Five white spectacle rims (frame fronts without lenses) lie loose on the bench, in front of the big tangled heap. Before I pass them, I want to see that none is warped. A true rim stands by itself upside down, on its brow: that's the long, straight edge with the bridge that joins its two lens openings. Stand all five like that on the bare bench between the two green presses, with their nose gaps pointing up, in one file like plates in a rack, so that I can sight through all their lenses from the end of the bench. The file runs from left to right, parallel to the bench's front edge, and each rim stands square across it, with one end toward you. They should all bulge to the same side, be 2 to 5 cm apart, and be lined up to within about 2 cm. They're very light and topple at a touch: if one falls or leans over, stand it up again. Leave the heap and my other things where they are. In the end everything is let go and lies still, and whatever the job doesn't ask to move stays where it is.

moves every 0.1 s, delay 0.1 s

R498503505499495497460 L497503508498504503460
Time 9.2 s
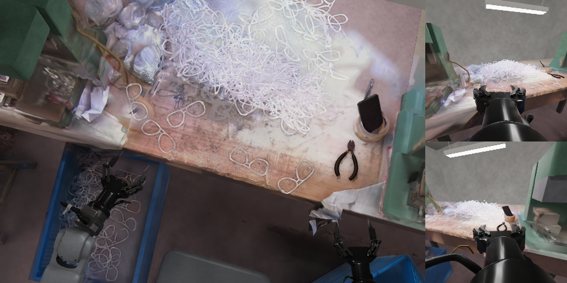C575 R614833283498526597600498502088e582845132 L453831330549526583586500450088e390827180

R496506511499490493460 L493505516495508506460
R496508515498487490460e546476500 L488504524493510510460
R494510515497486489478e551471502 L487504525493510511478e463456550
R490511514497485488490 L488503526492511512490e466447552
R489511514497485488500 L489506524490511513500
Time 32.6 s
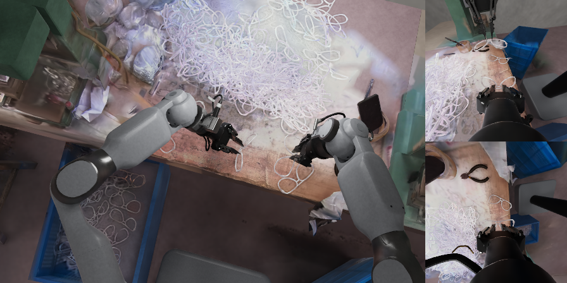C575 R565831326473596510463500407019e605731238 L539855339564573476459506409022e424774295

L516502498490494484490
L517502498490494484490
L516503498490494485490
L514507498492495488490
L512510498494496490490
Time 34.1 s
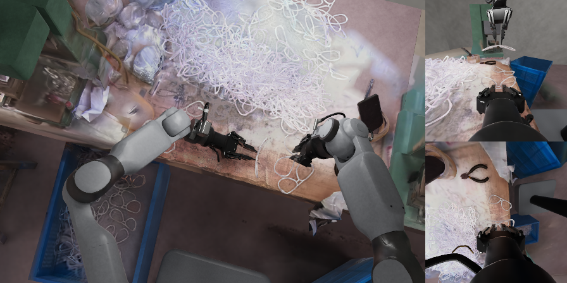C575 R565831326473596510463500407019e605731238 L551863337587540473472497404022e428790297

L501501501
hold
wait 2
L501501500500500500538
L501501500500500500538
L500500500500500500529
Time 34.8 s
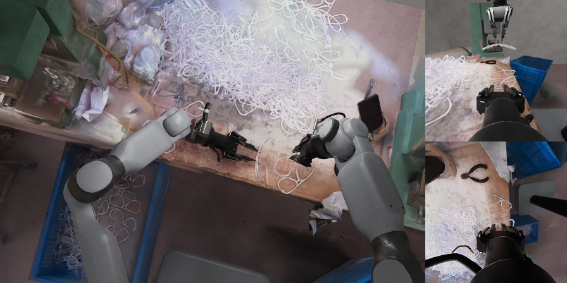C575 R565831326473596510463500407019e605731238 L552864337587540473472497404040e428790297

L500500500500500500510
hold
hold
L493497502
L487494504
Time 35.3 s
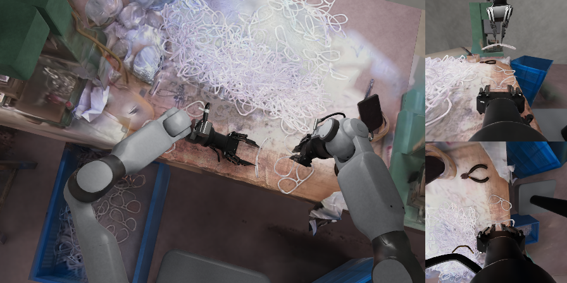C575 R565831326473596510463500407019e605731238 L552864337587540473472497404059e428789297

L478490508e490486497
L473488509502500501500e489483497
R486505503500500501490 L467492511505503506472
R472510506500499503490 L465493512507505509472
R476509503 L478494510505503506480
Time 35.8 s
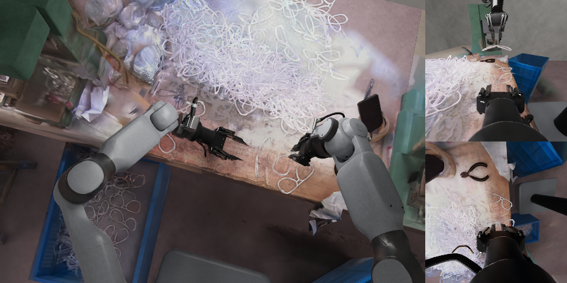C575 R562831327471595511463500407019e605732239 L539860340584546472469499405043e424783296

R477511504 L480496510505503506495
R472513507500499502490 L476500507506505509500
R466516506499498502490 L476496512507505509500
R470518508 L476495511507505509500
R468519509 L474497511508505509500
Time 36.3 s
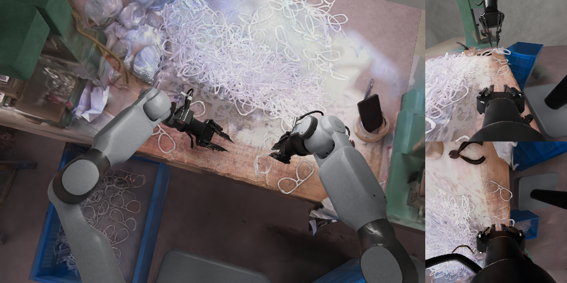C575 R549837330468594510464498407019e601736245 L528859344575560471461504408031e423776295

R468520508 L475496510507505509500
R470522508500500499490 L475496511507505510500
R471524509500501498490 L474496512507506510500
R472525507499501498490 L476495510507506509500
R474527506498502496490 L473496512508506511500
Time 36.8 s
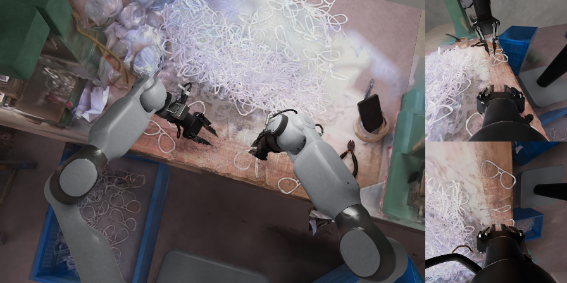C575 R534848335470595511463499407019e593741254 L515858348560575472451508413031e424769294

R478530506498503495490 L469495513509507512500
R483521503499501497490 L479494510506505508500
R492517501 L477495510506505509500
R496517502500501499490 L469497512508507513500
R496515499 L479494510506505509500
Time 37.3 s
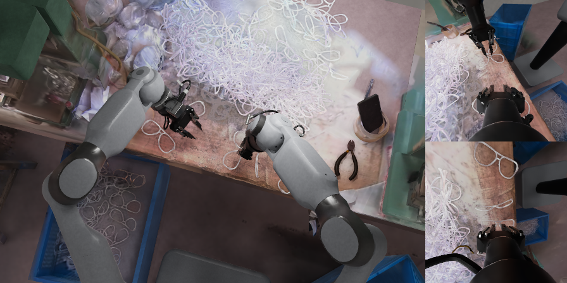C575 R528859337475596511460499409019e586746261 L501858353542588477440508420031e425762294

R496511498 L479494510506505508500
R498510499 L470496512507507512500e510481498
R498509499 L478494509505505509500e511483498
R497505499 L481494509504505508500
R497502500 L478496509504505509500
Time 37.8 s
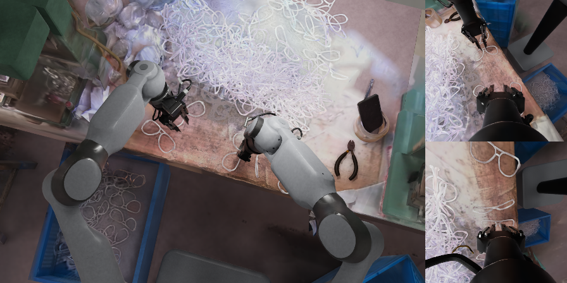C575 R527864337475596510459499409019e586749262 L490856358525595483431505427031e429755293

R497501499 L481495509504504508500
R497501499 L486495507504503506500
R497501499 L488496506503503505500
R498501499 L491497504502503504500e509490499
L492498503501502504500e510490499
